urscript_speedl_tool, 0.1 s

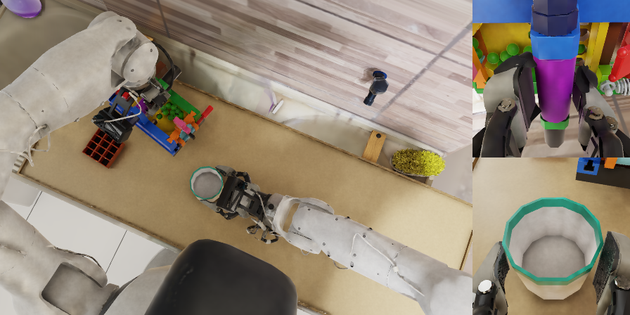R -60 974 143, -88 26 39, 40 0 92, 77. L -186 890 320, -1 100 0, -78 0 62, 29. Camera 1060, 0 98 21, 100 0 0

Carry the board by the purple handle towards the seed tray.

speedl(in_tool([-0.019, -0.002, 0.009, 0.00, 0.00, 0.00]), a=5) # right
rq_move(177) # right
speedl(in_tool([0.000, 0.000, 0.000, 0.00, 0.00, 0.00]), a=5) # left
rq_move(254) # left
